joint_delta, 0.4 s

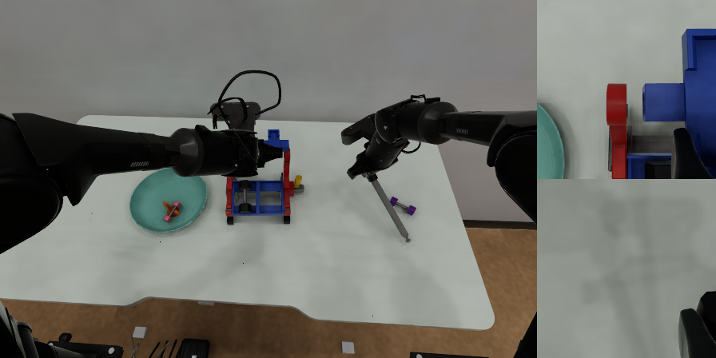R joints 12 118 -76 -13 39 -10, 426 -226 124, 24 -9 -97, 51 -83 21, 20. L joints -44 114 -73 60 38 -94, 411 60 189, 66 5 -75, 8 -100 0, 27. Camera 10 -9 658, 58 3 -82, 6 -100 0

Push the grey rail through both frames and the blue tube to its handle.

R487503484531516538480 L500500499500500500473
